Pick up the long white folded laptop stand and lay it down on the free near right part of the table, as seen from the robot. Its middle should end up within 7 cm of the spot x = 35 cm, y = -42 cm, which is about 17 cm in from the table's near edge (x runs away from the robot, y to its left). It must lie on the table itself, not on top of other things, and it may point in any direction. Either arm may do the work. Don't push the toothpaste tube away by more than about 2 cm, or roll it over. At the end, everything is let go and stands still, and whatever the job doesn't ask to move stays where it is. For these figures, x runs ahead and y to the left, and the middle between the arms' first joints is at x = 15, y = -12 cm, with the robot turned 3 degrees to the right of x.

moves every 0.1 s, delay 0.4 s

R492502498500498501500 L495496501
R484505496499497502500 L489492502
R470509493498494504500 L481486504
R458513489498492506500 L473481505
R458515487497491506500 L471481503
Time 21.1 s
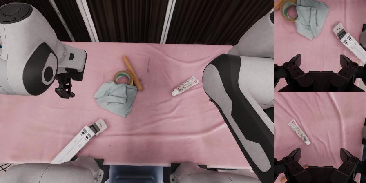C569 R572644307501600500491500400085e563560189 L444645312499600499494499400085e439560194

R456517485497491506500 L469481503
R455517484497490506500 L469481503
R453517484498490507500 L468481503497501501500
R465514487499492505500 L475486502497501501500
R465515488499492505500 L475487503497501502500
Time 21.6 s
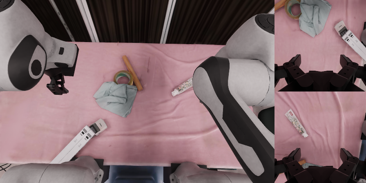C569 R562646306496600499498499400085e565560189 L439640314500600501495501400085e439560194

R463516488499492506500 L475487503497501502500
R456518488499490507500 L472486504497501502500
R466515490499492505500 L477489503497501501500
R464517491499492505500 L477490503496501501500
R462518491499492506500 L478490502496501501500
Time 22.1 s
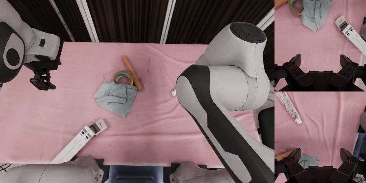C569 R547650302490599494508495400085e568560189 L430634316500600502495502400085e439560195

R456520490498491507500 L477489503496501502500
R466517491498492505500 L481492502497501502500
R464518491498492505500 L482493502497501502500
R462518491498491505500 L483494501496501501500
R456520490498490506500 L482494500496501501500
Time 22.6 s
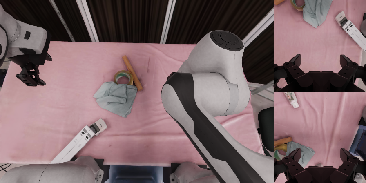C569 R532654298483598491518495402085e570559191 L423628317500600502495502400085e439559197

R465517492498492505500 L485495500496501501500
R464518492498492505500 L486497500497501501500
R462518492498492506500 L488498500497501502500
R456518491498491507500 L488498499497501502500
R465515493498493505500 L489499499497501502500
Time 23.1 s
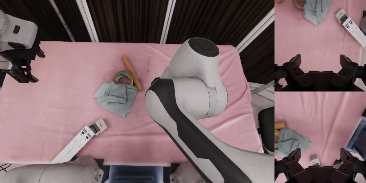C569 R518658294479597487528493404085e571557196 L419625318500600502495502400085e439558198

R463516493498492505500 L490499498497501501500
R460515493498491505500 L491500498496501501500
R453516493498490506500 L492501498496501501500
R462514495498492505500 L493501498497501501500
R461515495497492505500 L493501498497501501500
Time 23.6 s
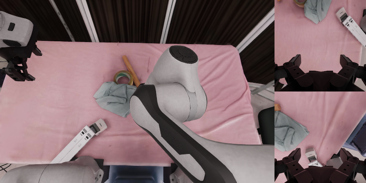C569 R506663290474595483537493407085e571555203 L418624319500600502495502400085e438558199

R459516495497492506500 L493501498497501501500
R453517494497491507500 L493501498497501501500
R462515495498493505500 L493501498497501501500
R460516495498492505500 L493501498497501501500
R458516494498491505500 L493501498497501501500
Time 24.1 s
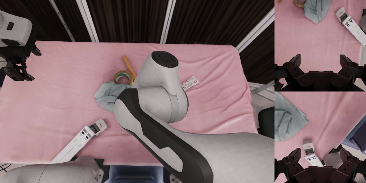C569 R494666287471593479545494411085e568553210 L418624319500600502495502400085e438558199

R454516493498491506500 L494501499
R450518492497490507500 L496501500
R448520492497490507500 L498501500
R453519494497491506500
R453520494497491506500
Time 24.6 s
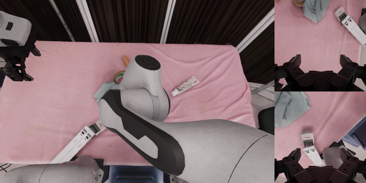C569 R481670284467591474553495416085e563552219 L417624318500600500495500400085e438558200

R452521493497491506500
R460518495498493505500
R460521494498493505500
R459522492498494505500
R460525491499494505500
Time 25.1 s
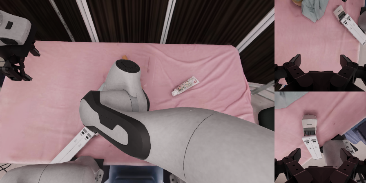C569 R465675279464587467563496422085e555553229 L416625319499600499494499400085e438557201

R462526490499494505500
R471522493499496504500
R476521494499497503500
R479519496499498502500
R481517496500498502500
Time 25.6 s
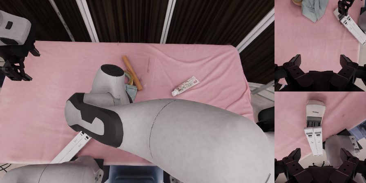C569 R452680276463585462569498428085e547555238 L416625319499600499494499400085e438557201

R483516495
R485515495
R487514496
R489513497
R489513497
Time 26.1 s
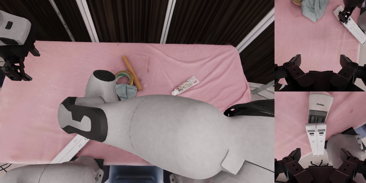C569 R445686273462583460571498430085e541558243 L416624319499600499494499400085e438557201

R490513497
R490512497
R492510497
R493508498
R494507499
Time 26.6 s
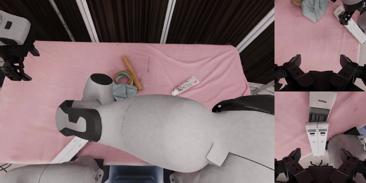C569 R443689272462583460572499430085e539560245 L416624318499600499494499400085e438557201

R494506500
R494505500
R494505500
R494505500
R495506499
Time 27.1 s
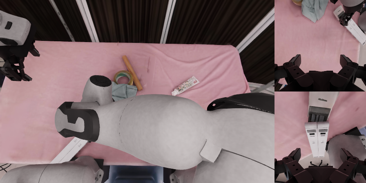C569 R442690271462583460572499430085e537560246 L416624318499600499494499400085e438557201

R495506499
R496506499
R496504500
R496504500
R497503500
R497502500
R497502499
R498502499
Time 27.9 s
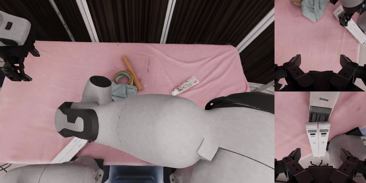C569 R442691271462583460572499430085e537561246 L416624318499600499494499400085e438557201

R498502499
R498502500
R498502500
R498502500
R498502500
R498502500
R498502499
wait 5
R497505497
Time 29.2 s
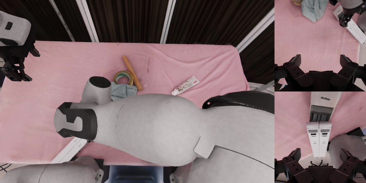C569 R441692271462583460572499430085e536561247 L416624318499600499494499400085e438557201

R493511494
R487521489
R483529485
R481533484
R481534485
R484529489
R486525492
R489518495
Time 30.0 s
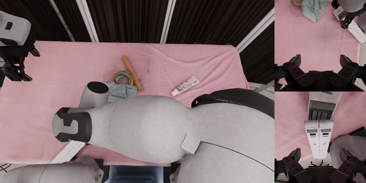C569 R437698267461583460572500430085e532564249 L416624318499600499494499400085e438557201

R490513497
R492510498
R493508498
R495505499
R496502500
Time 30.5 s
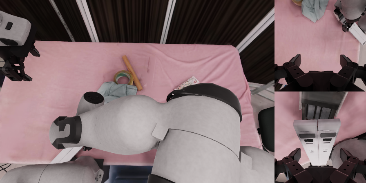C569 R433707262462583460572499431085e525569253 L416624318499600499494499400085e438557201

R497500501500500501460
R498499501500500501460
R499499501500500501460
R499499501500500501460
R499499501500500500460
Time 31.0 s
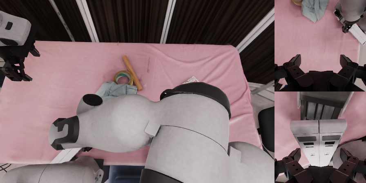C569 R431710262462583460572499430081e523571255 L416624318499600499494499400085e438557201

R500500501500500500460
R500500501500500500460
R500499501500500500460
hold
hold
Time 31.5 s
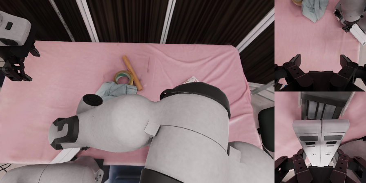C569 R431710262461583460572500430058e523571255 L416624318499600499494499400085e438557201

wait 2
R500493501
R500486501
R498475502498500502490
R497464504497500503490
R494451507493500506490
R492443509490500508490
R492446510489500509490
R494452509490500509490
R498467504493499506490
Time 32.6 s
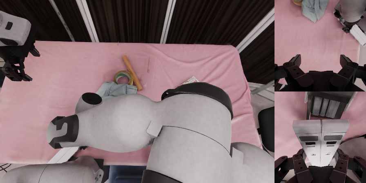C569 R429705263459581459572501431058e525570255 L416624318499600499494499400085e438557201

R501479498495499503490
R503487495497499502490
R503490493497499501490
R504490494497499501490
R505491495
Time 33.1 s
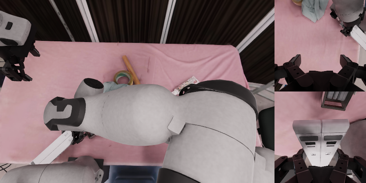C569 R426692268452574452571501430058e530567254 L416624318499600499494499400085e438557201

R505491496
R505491496
R505491496
R505491496
R505491497
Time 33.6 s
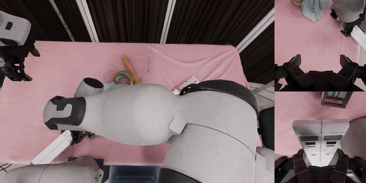C569 R425692267452573452571501430058e530567254 L416624318499600499494499400085e438557201

R504492498
R504495499
R504497498
R504499497
R504499497
R504499498
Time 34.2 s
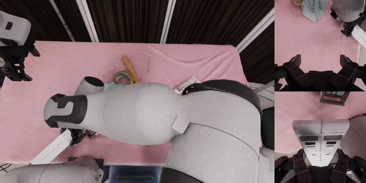C569 R425690267451571450572500430058e531566254 L416624318499600499494499400085e438557201

R504499498
R504500498
R504500498
R504500498
R504500498
R504500498
R504499498
R504499498
R503499499
R502499499
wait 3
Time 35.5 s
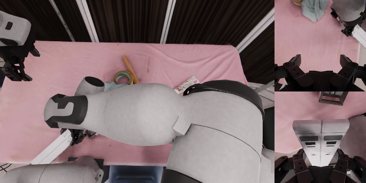C569 R426690266452572450572499430058e531566254 L416624318499600499494499400085e438557201

R505499505
R510499510
R519498519
R527498527501501500490
R534499533
R538499535501501499490
R538499532
R540500529501500498490
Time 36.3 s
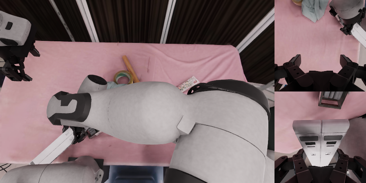C569 R430689270451571450571500430058e533565254 L416624318499600499494499400085e438557201

R541500526
R543500525501500498490
R533500518
R535500516
R538501515501499498490
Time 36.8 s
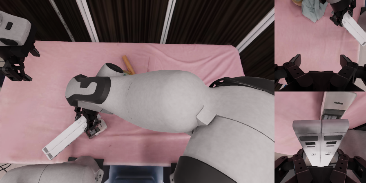C569 R443688282449571451569500428058e539563255 L416624318499600499494499400085e438557201

R543501516
R536501513501500498490
R538501511
R541501509
R547501509501499498490
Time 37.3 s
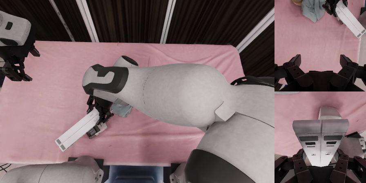C569 R456688289448571452568500427058e544561254 L416624318499600499494499400085e438557201

R538501507
R540501505500500498490
R542501503
R548502502501500498490
R539501501
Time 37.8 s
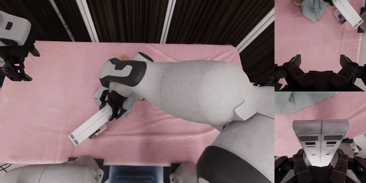C569 R470688294447571453566501425058e548559253 L416624318499600499494499400085e438557201

R541501499
R543501497
R548501496500499498490
R539501497
R541501496
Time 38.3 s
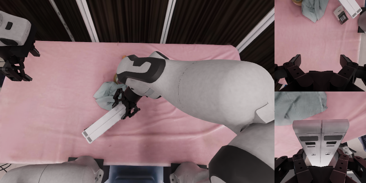C569 R484689295446571455565501424058e553557250 L416624318499600499494499400085e438557201

R543501496501500498490
R548501494
R538500496
R540500495
R542500495500499498490
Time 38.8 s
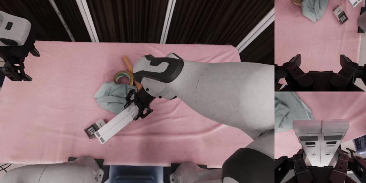C569 R496690294445571455564500423058e556556247 L416624318499600499494499400085e438557201

R548501495
R539501497
R540501497500500499490
R542501496
R548501495500500498490
